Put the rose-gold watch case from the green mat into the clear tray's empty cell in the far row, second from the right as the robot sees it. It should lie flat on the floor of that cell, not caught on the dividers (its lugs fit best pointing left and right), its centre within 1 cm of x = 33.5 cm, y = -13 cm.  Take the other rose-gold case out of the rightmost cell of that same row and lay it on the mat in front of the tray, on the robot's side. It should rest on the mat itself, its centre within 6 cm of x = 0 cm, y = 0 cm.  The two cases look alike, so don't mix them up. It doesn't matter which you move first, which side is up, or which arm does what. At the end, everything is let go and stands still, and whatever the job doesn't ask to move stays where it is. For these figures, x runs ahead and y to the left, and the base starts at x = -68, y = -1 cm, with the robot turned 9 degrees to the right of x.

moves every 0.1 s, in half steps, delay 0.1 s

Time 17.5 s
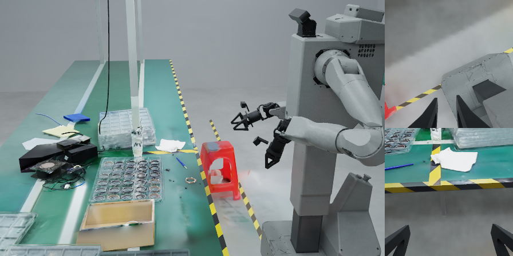C520 R554690779408540496496501600089e713677782 L584703675472594517536494593020e650637570 E500542

R516470499 L622540450474498465500e407352476
R514476501e514420499 L628544454474498463500e399354481
R516476501e516408499 L634542454472500461500e380348488
R518468499e516404497 L636548450474502459500e378356494
R506486500e504432498 L613562447472498467500e388380497
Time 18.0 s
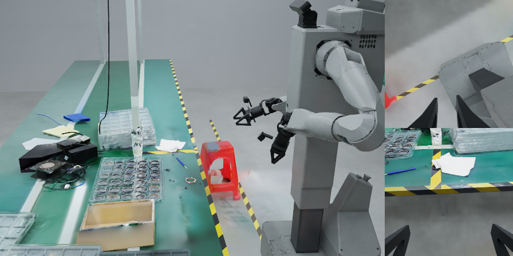C520 R558683780408539496496501600089e716664782 L591697676479596516538493592020e644623569 E500542

R504488500e502434498 L616568449470500465500e394394501
R510482500 L616574451474504465500e400410507
R508476498 L602578453471502469500e405424514
R504484498 L586578456473502475500e411438518
R508490498 L580574460473504475500e417450522
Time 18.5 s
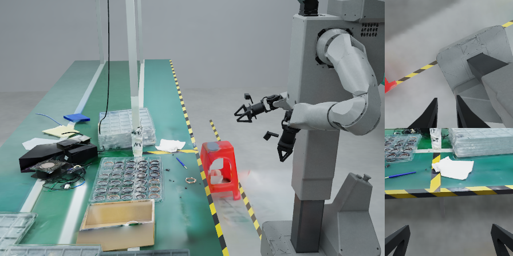C520 R559681781408539496496500600089e717651782 L602697674490599511537494593020e636610570 E500542

R510480498 L568564467475506477500e427460527
R508478498 L547546478481506483500e439468529
R508482496 L516516495488496493500e463470526
R508486496 L496488508496486504500
R506484498 L510482510500482502500
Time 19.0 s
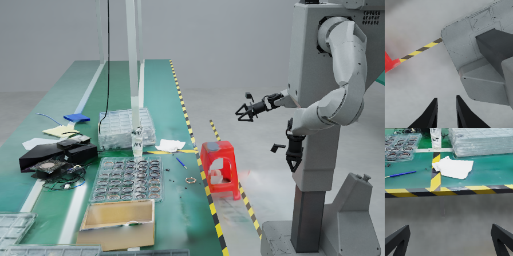C520 R560679781408540496496500600089e717638782 L610706671500600501534499594020e627602574 E500542

R504482498 L522486505498478498500
R504486498 L520492503498474498500
R504490498 L514492503496472500500
R504488496 L512488509498472500500
R500488496 L508488506498484500500
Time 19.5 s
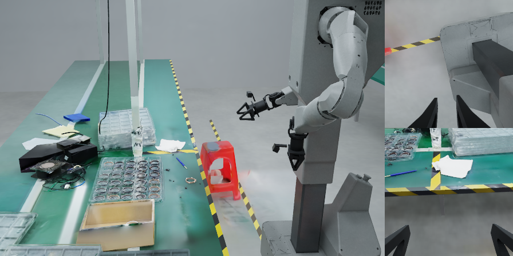C520 R562677781409541497496500600089e717630782 L613705671501600501510499599020e627598576 E500542

R498494496 L504494502
R498496496 L504498502
R498496496 L504498502
hold
hold
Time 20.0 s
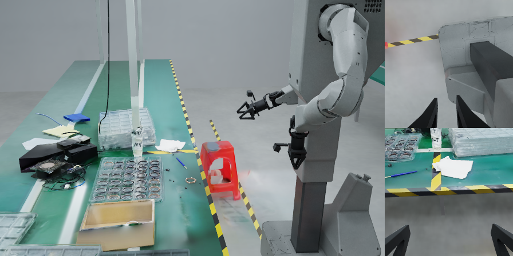C520 R562676781409540496496500600089e716628782 L614704671502600501508499600020e627597577 E500542

L500498502500500500500 B505500500
B510501499
B515501498
B518501498
B520502497
B520502497
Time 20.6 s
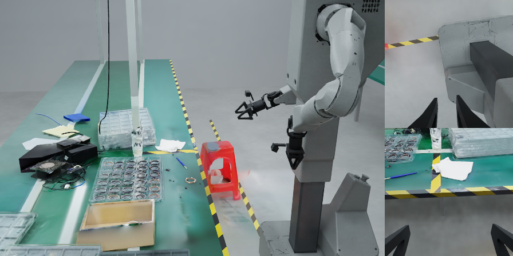C520 R558676781409540497497500600089e713628781 L610704671502600501509499600020e623597577 E500542

B520503497
B520503497
B519503497
B519503497
B519503497
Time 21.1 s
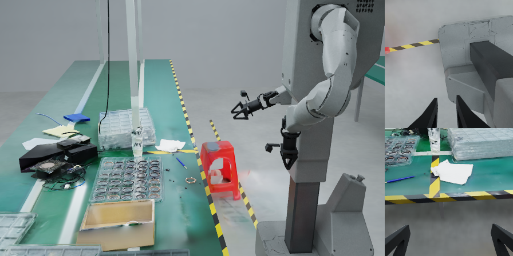C520 R553676781408540497497500600089e708628780 L604704671502600501509499600020e616597576 E500542

B520503498
B520503498
B520503497
B520503497
B520503497
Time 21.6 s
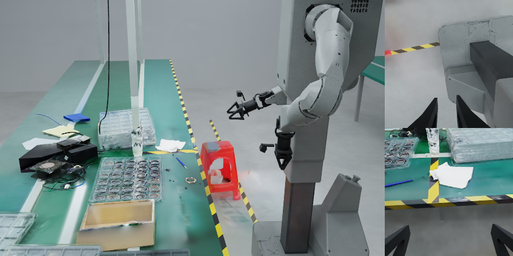C520 R547676780408540498498500600089e702628779 L597704670502600501510499599020e609597576 E500542

B520503497
B519503497
B519503497
B519503497
B519503497
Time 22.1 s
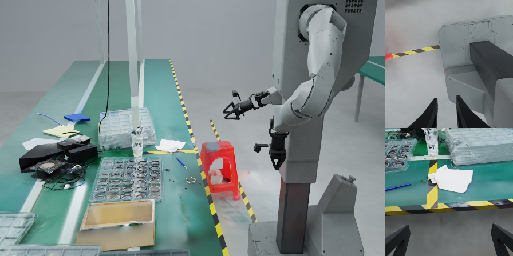C520 R541676780408540499499500600089e696628778 L591704670502600501511499599020e601597575 E500542

B520503498
B520503498
B520503497
B520503497
B520503497
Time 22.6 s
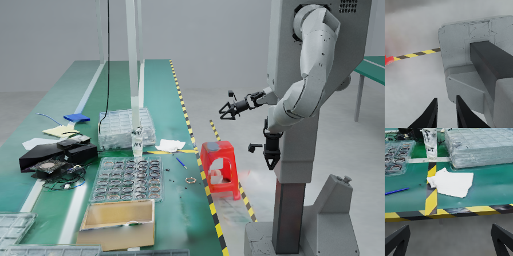C520 R535676780408540499499500600089e691628777 L584704670502600501512499599020e594597575 E500542

B520503497
B520503498
B519503498
B519503497
B519503497
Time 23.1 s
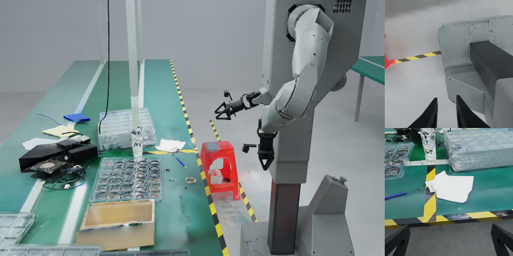C520 R530676780408540500500500600089e685628776 L578704669502600501512499599020e587597574 E500542

B519503497
B520503497
B520503497
B520503497
B520503498
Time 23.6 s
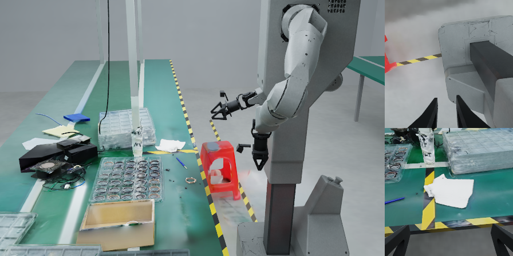C520 R524676781408540501501500600089e679628775 L572704669502600501513499599020e580597574 E500542

B519503498
B519503497
B519503497
B520503497
B520504497
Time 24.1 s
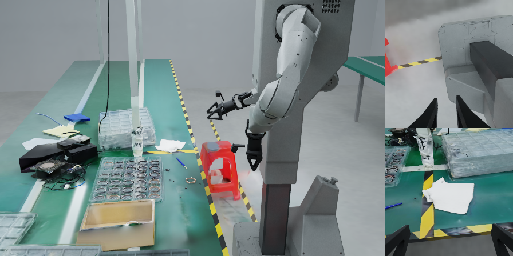C520 R519676781408540501502500600089e674628774 L565704669502600501514499599020e573597574 E500542

B520504497
B520503497
B519503498
B519503498
B519503498
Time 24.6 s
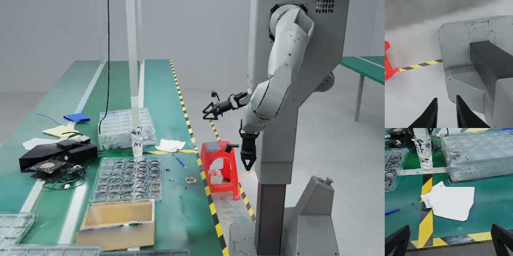C520 R513676781408540502502500600089e668628772 L559704668502600501514499599020e566597573 E500542

B520503497
B520503497
B520503497
B520503497
B519503497
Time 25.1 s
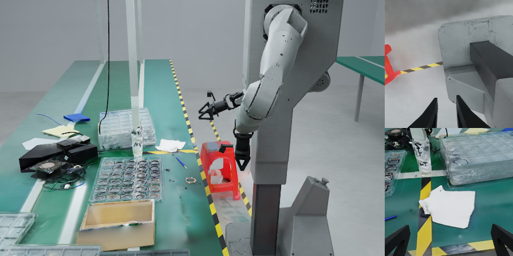C520 R507676781408540503503500600089e662628772 L552704668502600501515499599020e559597573 E500542

B519503497
B519503497
B519503497
B520503498
B520503498
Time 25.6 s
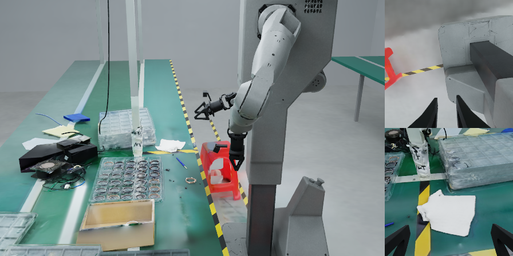C520 R502676781409540503504500600089e656628771 L546704668502600501516499599020e551597573 E500542

B520503497
B520503497
B519503497
B519503497
B519503497
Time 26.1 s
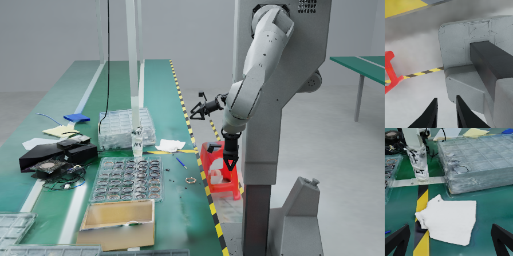C520 R496676782409540504504500600089e651628770 L539704668502600501516499599020e544597573 E500542

B520503497
B520503498
B520503498
B520503497
B519503497
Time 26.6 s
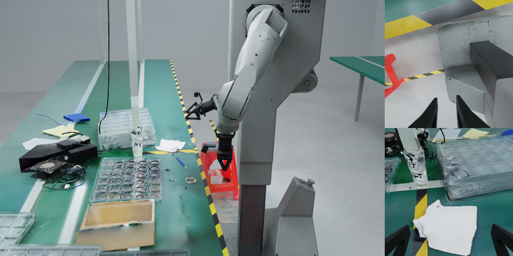C520 R490676782409540505505500600089e645628769 L533704668502600501517499599020e537597573 E500542

B519503497
B519503497
B519503498
B520503498
B520503497
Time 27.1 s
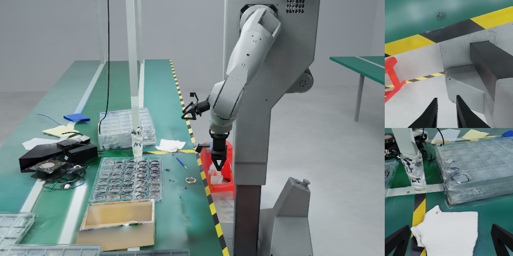C520 R485676782409540505506500600089e639628768 L526704668502600501518499598020e530597573 E500542

B520503497
B520503497
B519503497
B519503497
B519503497
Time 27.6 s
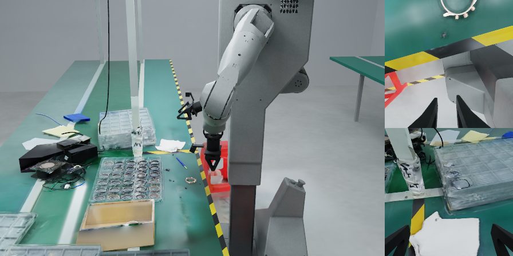C520 R479676782409540506507500600089e633628767 L520704668502600501519499598020e523597573 E500542

B520503497
B520503497
B520503498
B520502498
B519502497
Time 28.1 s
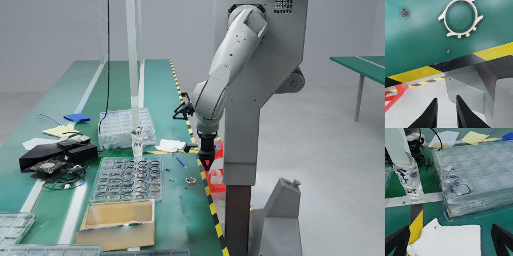C520 R473676783409540507507500600089e628628767 L513704668502600501519499598020e516597573 E500542

B519502497
B519502497
B520502497
B520502497
B520502498
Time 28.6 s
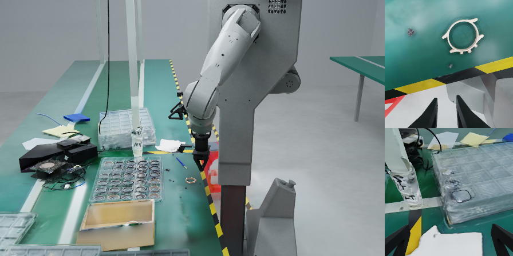C520 R468676783409540507508500600089e622628766 L507704668502600501520499598020e509597573 E500542

B520501498
B520501497
B520501497
B520501497
B515500498
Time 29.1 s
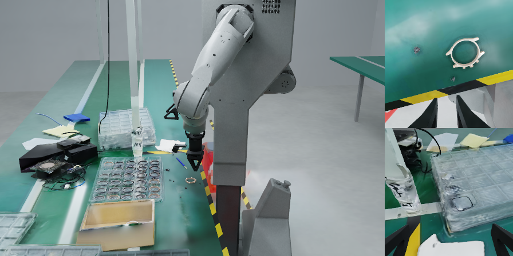C520 R462676783409540508509500600089e617628765 L500704668502600501521499598020e502597573 E500542

B510500499
B505499499
hold
hold
hold
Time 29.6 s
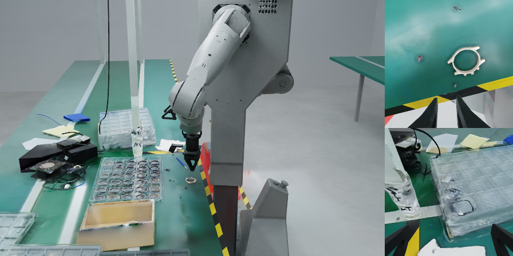C520 R460676783409540508509500600089e614628765 L498704668502600501521499598020e499597573 E500542

L498504502500486500500
L497510506500470500500
L497526512500464500500
L497536516500470500500
L503532514500480500500
L507526511500484498500e527530510
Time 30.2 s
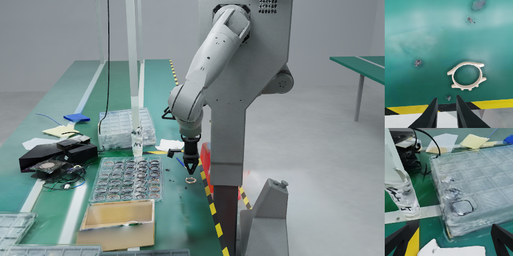C520 R460676783409540508509500600089e614628765 L496711670500600500496500600020e499601576 E500542

L505522508500484498500e539530505
L512524503500484498500
L522524498500486496500
L512516503500488498500e530518504
L500510504500492500500e530516502
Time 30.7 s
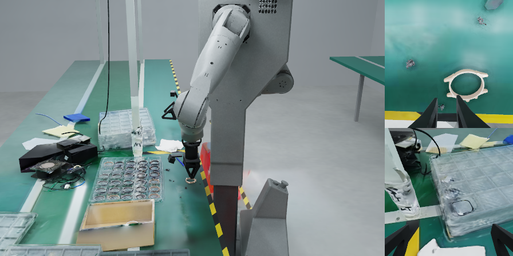C520 R460676783409540508509500600089e614628765 L496716671501600500483500599020e504606577 E500542

L510512503500490500500
L522516496500484496500
L510512499500486498500
L500504502500494500500e520508500
L498498504e518506501
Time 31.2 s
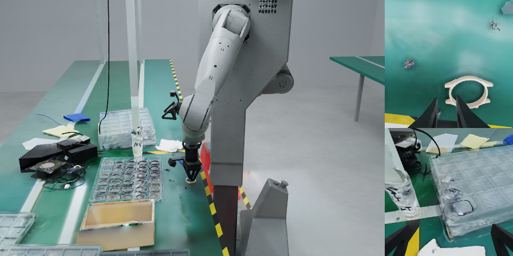C520 R460676783409540508509500600089e614628765 L496718671500600500474500596020e507609578 E500542

L510500501
L516500499
L508498499
L504498500
hold
